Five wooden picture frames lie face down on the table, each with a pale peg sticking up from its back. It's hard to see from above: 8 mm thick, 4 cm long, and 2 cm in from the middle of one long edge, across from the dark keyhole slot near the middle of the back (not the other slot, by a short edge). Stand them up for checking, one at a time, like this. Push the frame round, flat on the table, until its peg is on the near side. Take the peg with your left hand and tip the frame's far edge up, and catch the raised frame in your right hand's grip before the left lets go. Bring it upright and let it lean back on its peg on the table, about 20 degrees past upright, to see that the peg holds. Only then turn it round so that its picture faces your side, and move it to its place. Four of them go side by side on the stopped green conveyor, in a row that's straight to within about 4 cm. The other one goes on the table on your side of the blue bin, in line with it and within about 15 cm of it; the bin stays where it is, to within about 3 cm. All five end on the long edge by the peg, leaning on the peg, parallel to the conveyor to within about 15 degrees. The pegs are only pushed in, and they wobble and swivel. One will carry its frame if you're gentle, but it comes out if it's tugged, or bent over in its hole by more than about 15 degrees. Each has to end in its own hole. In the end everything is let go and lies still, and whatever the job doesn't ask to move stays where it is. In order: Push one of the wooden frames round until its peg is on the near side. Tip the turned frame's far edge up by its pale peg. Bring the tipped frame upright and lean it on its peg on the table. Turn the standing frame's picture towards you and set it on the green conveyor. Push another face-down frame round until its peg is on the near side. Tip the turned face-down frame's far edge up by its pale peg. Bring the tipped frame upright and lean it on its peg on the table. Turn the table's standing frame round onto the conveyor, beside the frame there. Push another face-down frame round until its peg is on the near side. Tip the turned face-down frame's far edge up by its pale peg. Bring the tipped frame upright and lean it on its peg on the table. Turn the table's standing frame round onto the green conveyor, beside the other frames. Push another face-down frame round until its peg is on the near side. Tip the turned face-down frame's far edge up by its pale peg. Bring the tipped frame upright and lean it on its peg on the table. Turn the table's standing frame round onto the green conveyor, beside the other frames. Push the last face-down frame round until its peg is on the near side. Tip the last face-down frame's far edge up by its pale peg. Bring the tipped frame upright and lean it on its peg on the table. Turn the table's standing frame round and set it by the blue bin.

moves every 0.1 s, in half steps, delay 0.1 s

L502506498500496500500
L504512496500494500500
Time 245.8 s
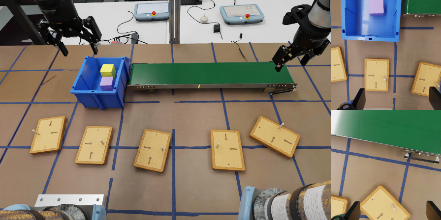C556 R604621373508599506598491518088 L434592364501600498600499502088

L516544484500478500500
L528572472500462500500
L544614456500438502500
L558648444500420502500
L568674434502408502500
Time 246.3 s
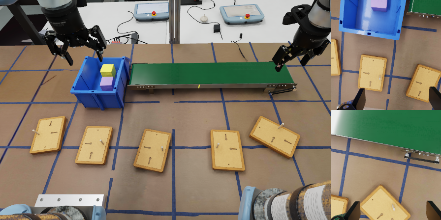C556 R604621373508599506598491518088 L436600361501600498599499517088

L574688428502400502500
L576696424502396502500
L576700420502394502500
L576702420502392502500
L576702420502392500500
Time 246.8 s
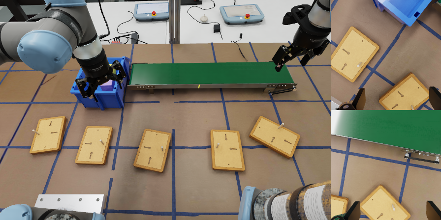C556 R604621373508599506598491518088 L447629350501600499577500563088

L574694422500396500500
L570686426500402500500
L558652438500420500500
L546620450500436500500
L530578466500458500500
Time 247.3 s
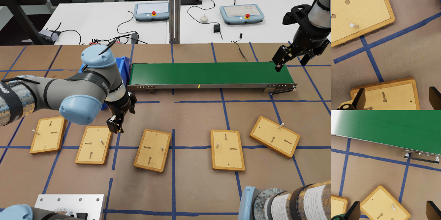C556 R604621373508599506598491518088 L458657340500600500535500594088

L518546480500476500500
L510524490500488500500
L504512496
L502506498
hold
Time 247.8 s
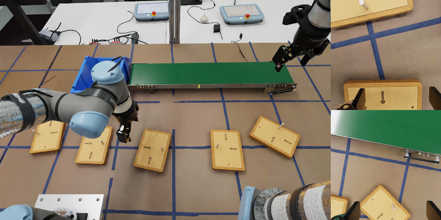C556 R604621373508599506598491518088 L460664336500600500522500598088

hold
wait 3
L500512498
L502524496
L502564496
L502598498
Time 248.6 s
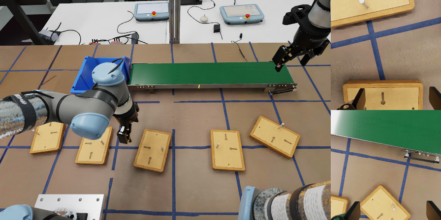C556 R604621373508599506598491518088 L461666336500600500522500598088

L500620498
L500632498
L502608498
L504584498
L522554496500504500500
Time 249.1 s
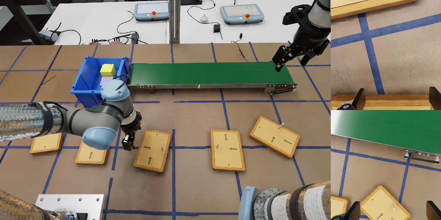C556 R604621373508599506598491518088 L461682336500600500522500598088

L540530496500510500500
L572516498500534500500
L600506504500556500500
L622502500500576500500
L636500492500590500500
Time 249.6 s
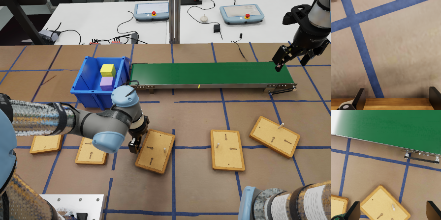C556 R604621373508599506598491518088 L468687335500600500533500594088

L638500478500596500500
L638500468500598500500
L620500460500586500500
L604500458500576500500
L572494464500552500500
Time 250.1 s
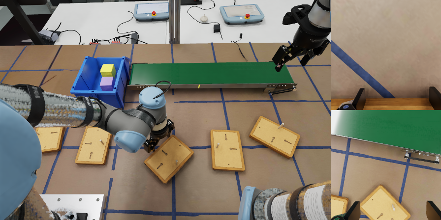C556 R604621373508599506598491518088 L489688332500600500573500568088

L548486474500534500500
L526446486500518500500
L510406496500508500500
L506390494
L504386486
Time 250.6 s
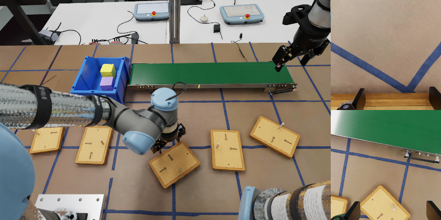C556 R604621373508599506598491518088 L496683329500600499584500554088

L514412446
L526440410
L538464364
L548480328
L550488316
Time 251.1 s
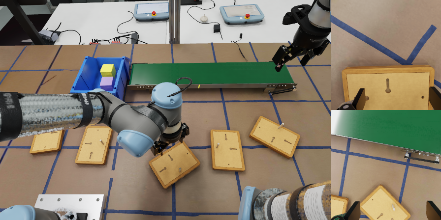C556 R604621373508599506598491518088 L499671319500600500584500554088

L550492314
L540494346
L532496380
L520496422
L512498454
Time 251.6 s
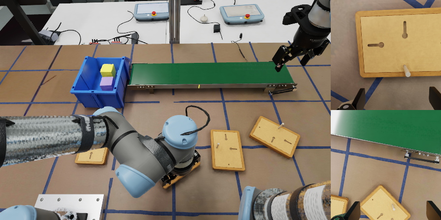C556 R604621373508599506598491518088 L505670294500600499584500554088

L506498476
L504498490
L502498496
hold
hold
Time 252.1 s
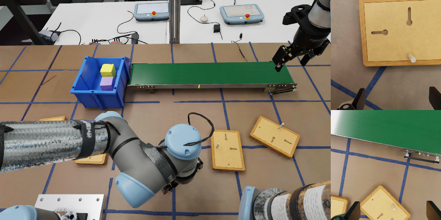C556 R604621373508599506598491518088 L507670290500600500584500554088

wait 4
R494504498498496500500 L502512502
R488506496496492500500 L504526502500498500500
R458522482484474502474 L504564500
R430536470474456502474 L504598500
R390556454458430506474 L502608500
R358572442448408512490 L500608500
R334584432440394520488 L494582506
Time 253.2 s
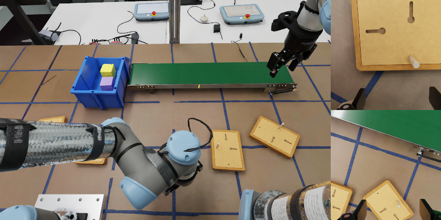C556 R596625370506600498593495536067 L508679290501600500584499555088

R320592424436386526500 L490558512
R312596420434382536500 L468534532500514500500
R308596418434382544500 L448520548500530500500
R312594420436386552500 L426510570500554500500
R314592422438392558500 L410506588500574502500
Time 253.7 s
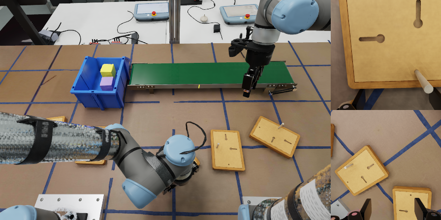C556 R569639359502594467557526578061 L504687293501600500586499550088

R342578434448410554500 L410502602500584500500
R368566444456426548500 L412502612500590500500
R410544462470450534500 L430500600500576500500
R442528476480468522500 L448500588500560500500
R468516486490482512500 L466490558500540502500
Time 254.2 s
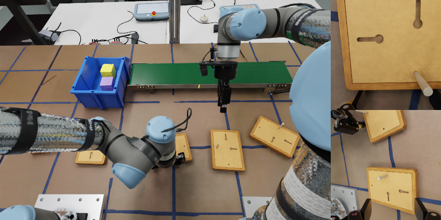C556 R547650350499583444508556582061 L492688308501600499599499512088

R482508494494492506500 L482478538500524502500
R492504496 L490458518500512502500
R496502498 L496440506500506500500
L508446512488502500469
L518458522478502500469
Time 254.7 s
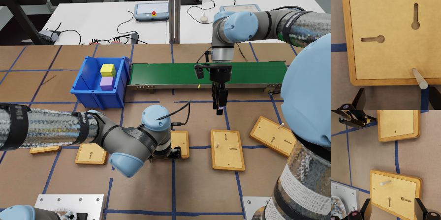C556 R544652349499581441502559581061 L489684314500600499600500498088

L530474536466500500469
L538484548458500500490
L532494542464500500482
L526498534470500500500
L516500522482500500500
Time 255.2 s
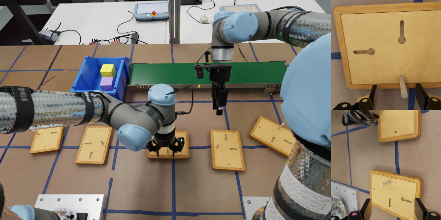C556 R544652349499581441502559581061 L494679318500599483600499498057

L508500514488500500500
L504500508494500502500
hold
hold
hold
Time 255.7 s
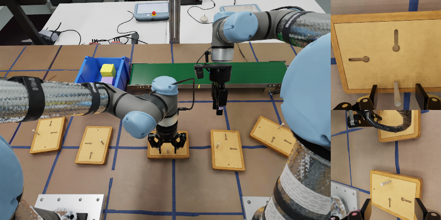C556 R544652349499581441502559581061 L495679321500597477600499498056

hold
hold
hold
L500502498500500500460
L500502496500498498460
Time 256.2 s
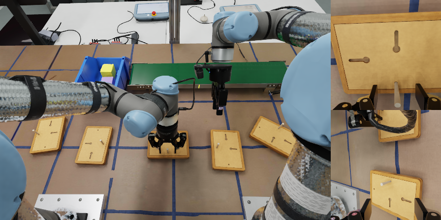C556 R544652349499581441502559581061 L495679321499597477600500498056

L500500496500498498460
L500500496
L500500498500498500460
L500498500500498500473
L500498500500498500484
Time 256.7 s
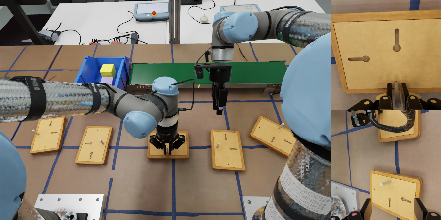C556 R544652349499581441502559581061 L495680320500597477600500499016

L500498500500498500484
L500498500502500500493
L500498498504500500493
L500496496514500500493
L500492494522500500493
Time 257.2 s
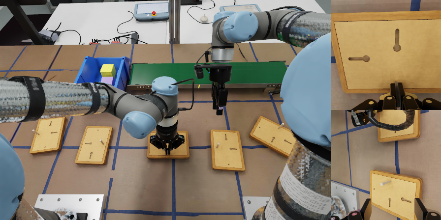C556 R544652349499581441502559581061 L495679320500597477600500500007

L500486490536500500493
L500480486546500500493
L500476484554500500493
L500472482560500500493
R494500500 L500474482564502500493
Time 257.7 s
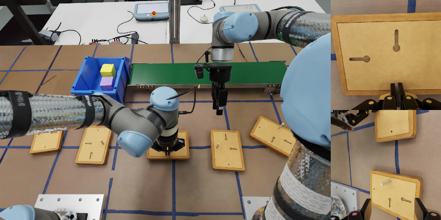C556 R544652349499581441502559581061 L495677319500600496600500500007

R490500498 L500476480566502498493
R462504490 L500482480566500498493
R434508482496500502500 L500488480566500498493
R392514472494498502500 L500494480566500498493
R358520462492498502500 L500502478566500500493
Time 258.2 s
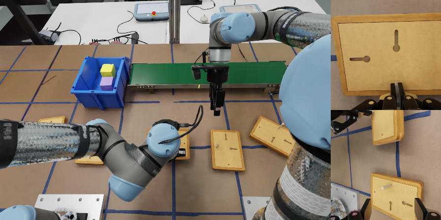C556 R540652348499580441502559580061 L495674316500595530600500499007

R334524454490498500500 L498508478564500500493
R318526448488498500500 L498512480560500500493
R314526448488498500500 L498514482550500500493
R312526446488498500500 L498516486542500500493
R338522454488500500500 L498514490528500500493
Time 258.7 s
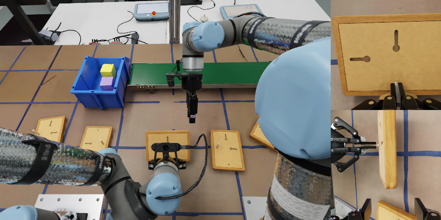C556 R516655342499577437501563577061 L495675313500581559600500499007

R364520460490500500500 L498514494518500500493
R406514472494500500500 L500510496510500500493
R440510482 L500508498
R466506490 L500506500
R482504496
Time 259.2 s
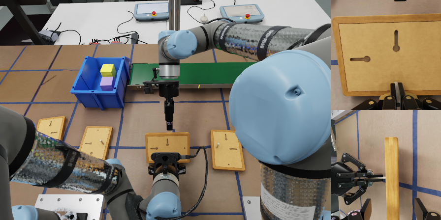C556 R498658336500575433500567575061 L495676312501575566600499499007

R490502498
R496502500
hold
hold
hold
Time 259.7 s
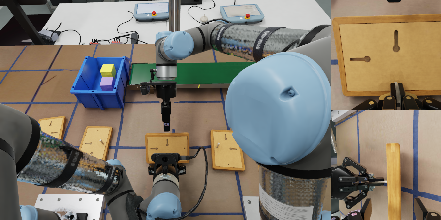C556 R496658336500574433500567574061 L495677312501574567600500499007

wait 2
R502508492
R502518484498500500500
R500536464496498500486
R498552448494498500486
R496552448494498500486
R496546454
R498534468
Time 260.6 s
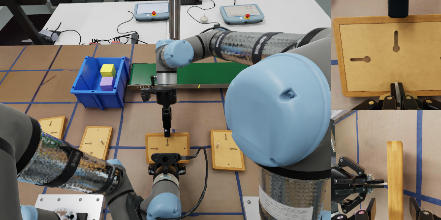C556 R496664331500573432500568573048 L495677312500575567600500499007

R498520480
R498512488500500500460
R498506492500500500460
R498504496500500500460
hold
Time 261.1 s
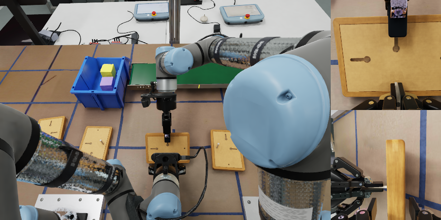C556 R496667328500573431500569573041 L495677312501575567600500499007

R498500498500500500466
R498500498500500500478
R500498498500500500478
R500498498500500500478
L500498500500500500537
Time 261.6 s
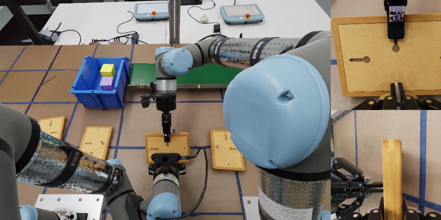C556 R495667328500573431500569573022 L495677312501575567600500499007

L500498500500500500537
L500496500500500500537
L500494500500500500537
L500464490500500502525
L498434482500500502510
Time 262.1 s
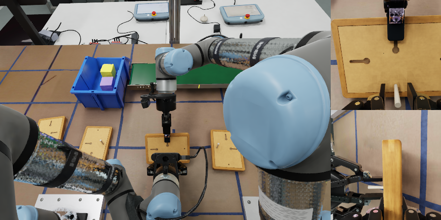C556 R495667328500573431500569573022 L495676312501575567600500499039

R500494502 L490402480498500500500
R500488502 L480378480496500500500
R500470500506500500490 L442398496486500500540
R500452500510500500490 L408426510476500500540
R500440496528500500490 L360458526466502502540
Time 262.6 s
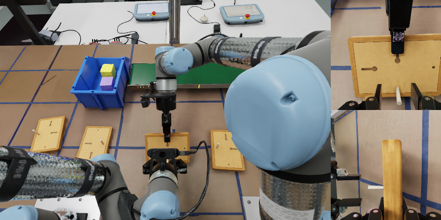C556 R495666328500573432500568573022 L492663310501576565600500499044

R500434490546500500490 L326482538458502502540
R500446486566500500490 L304494546452502500530
R500456482580500500490 L290500548448502500515
R500470478590500500490 L286504550446502500500
R500480476594500500490 L282504548446502498500
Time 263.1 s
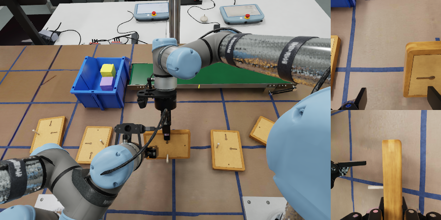C556 R495657326501588452500548588022 L466659317499589547600501499086

R500486476596500500490 L282504548446500498500
R500490474598500502490 L282502548446500498500
R500494476596502502490 L286500550446500498500
R500496476596502502490 L288498550448500496500
R500498478584502502490 L316498542454502496500
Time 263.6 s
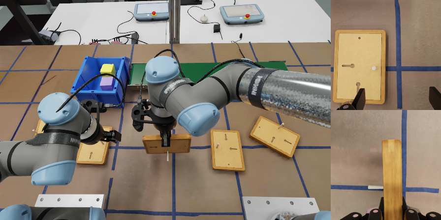C556 R495655322501600501499499600022 L434660325499598520600502499088

R500500482572500502490 L342500534462502496500
R500504486552500502490 L390500524472502498500
R500512490534500502490 L428500514482500498500
R500524494520500502490 L458500508490500500500
R500536498512500502490 L478502504
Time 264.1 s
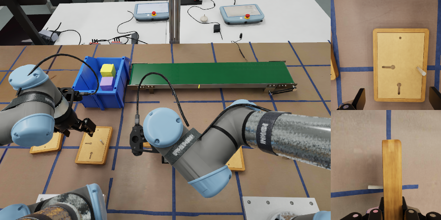C556 R495656320500594534500466594022 L412659330500600501600500498088

R500544500 L490502502
R500546500 L496502500
R500540500
R500532500
R500522500
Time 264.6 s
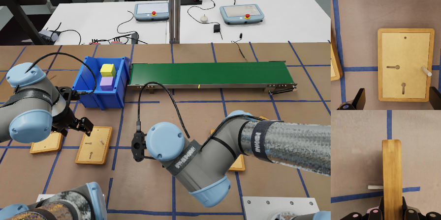C556 R495661319499593538500462593022 L410659331500600500600500498088

R500514500
R500508500500500498523
R500506500500500498523
R502504500500500498523
R500502502500500500523
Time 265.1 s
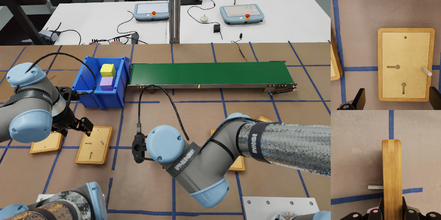C556 R495664319500593538500462593026 L410660331500600500600500498088

R500500502500500500516
hold
hold
hold
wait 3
R500498498500500500460
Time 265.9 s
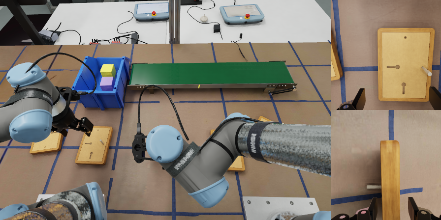C556 R495664320500593538500462593045 L410660331500600500600500498088

R500498498500500500460
R500500496500500500460
hold
R500500496500500500469
R500500498500500500478
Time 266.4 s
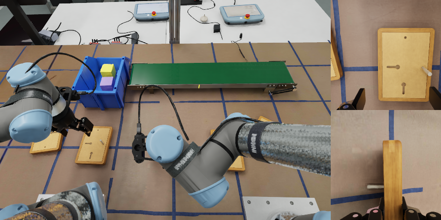C556 R495664319500593538500462593023 L410660331500600500600500498088

R500488498500500500478
R500474498500500500478
R502438500500502502490
R504404504498504502490
R526376516494520508490
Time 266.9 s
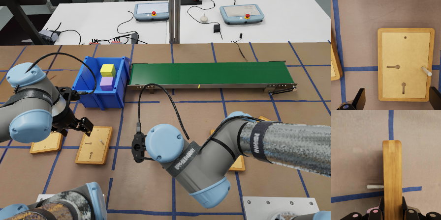C556 R496661319500593538500462593022 L410660331500600500600500498088

R548360526490534514490
R588372546484562522490
R620388562480584528490
R648420576474604532490
R666448586472618534490
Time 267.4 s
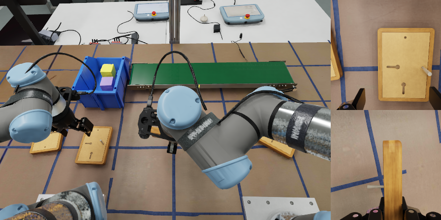C556 R505642324500595532524469592022 L410660331500600500600500498088

R676470590470626532490
R680484592470630530490
R682492594468634526490
R684494594468636522490
R686496596468636516490
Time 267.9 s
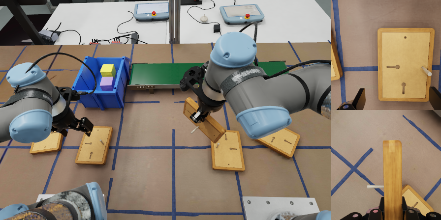C556 R531638337500599516579490560022 L410660331500600500600500498088

R686498596468636512490
R686500596468638506490
R686500596468638502490
R688500596468638496490
R688500596466638492490
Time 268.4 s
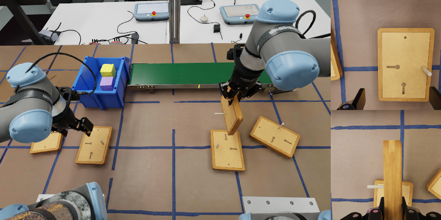C556 R558637351500600499600500494022 L410660331500600500600500498088

R690500602466636486490
R690500608466636482490
R690502634466634476490
R690502660466634472490
R686502694468630468490
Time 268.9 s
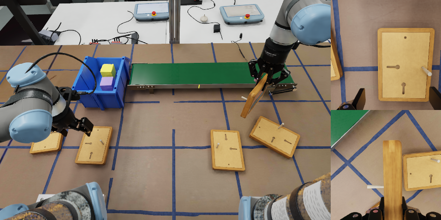C556 R585637368500598481571486430022 L410660331500600500600500498088

R684504722468626464490
R662506724472610466490
R640510718476594468490
R600518678482566476490
R568522640488544484490
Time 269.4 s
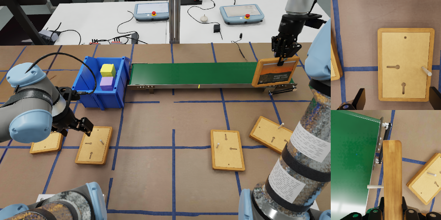C556 R610636400499594466514466407022 L410660331500600500600500498088

R540520592494526490490
R522518558496514496490
R512512532498506498490
R506508516
R504506508
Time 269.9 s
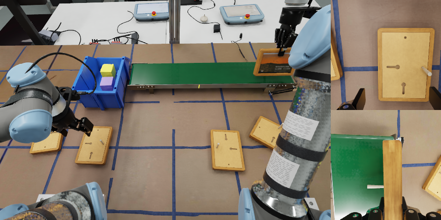C556 R617639414499593462499462407022 L410660331500600500600500498088

R502504504
R502504502
hold
hold
hold
